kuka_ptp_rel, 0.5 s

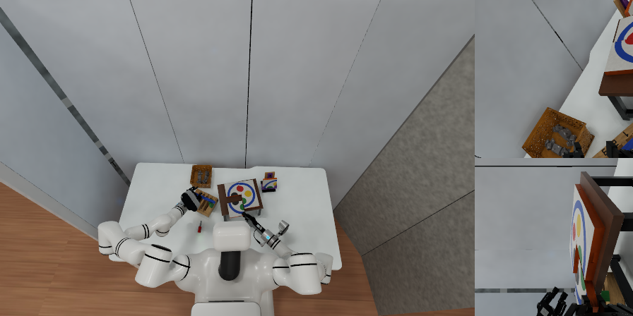R joints 10 106 -160 -47 -148 62 270, 329 -39 126, 67 74 0, -1 0 -100, 12. L joints -19 -73 149 104 25 -32 -54, 436 208 155, 78 -28 -56, -60 -56 -57, 35. Camera -158 -34 1384, 55 3 -83, 4 -100 -1

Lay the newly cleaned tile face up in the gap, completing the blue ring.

R: PTP_REL {A1 -2.24, A2 -2.22, A3 -0.95, A4 -0.80, A5 -0.72, A6 2.39, A7 0.11}
R: GRIP(26.2)
L: PTP_REL {A1 13.15, A2 -8.13, A3 -0.42, A4 -7.19, A5 37.42, A6 6.60, A7 9.68}
L: GRIP(36.4)
